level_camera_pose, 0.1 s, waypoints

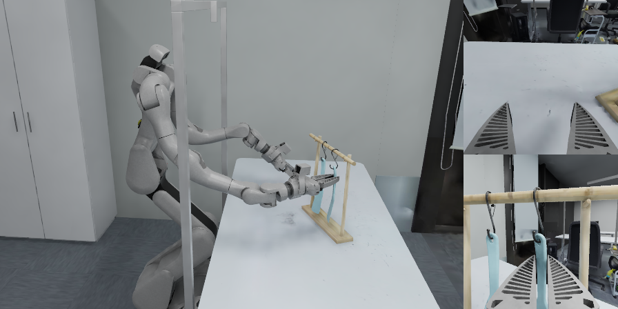R 436 700 1630, 88 0 48, 48 0 -88, 19. L 357 875 2026, 75 66 -3, -4 0 -100, 119. Base. Camera 955, 0 34 94, 100 0 0
R609675657588500548548500412019 L589719757575566497496500400119 B500500500

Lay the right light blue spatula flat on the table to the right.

R609675658588500548548501412000 B499500499
